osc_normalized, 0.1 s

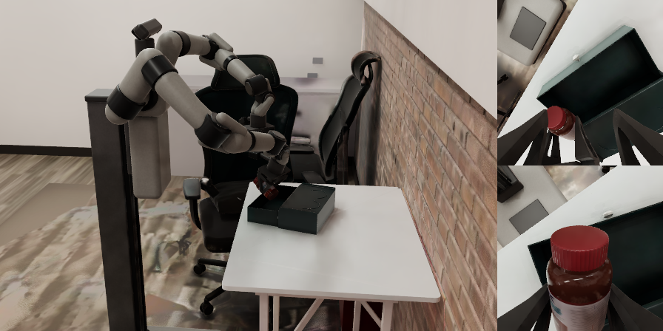R 359 104 121, -31 27 -91, 58 81 5, 43. L 317 207 224, 1 -2 -100, 81 59 -1, 55. Camera 515 -1744 881, -11 93 -34, 99 12 0

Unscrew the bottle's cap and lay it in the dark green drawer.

[0.004, -0.004, 0.013, 0.052, 0.047, -0.059, 1.00, 0.015, -0.039, 0.005, 0.002, -0.003, -0.019, -0.25]
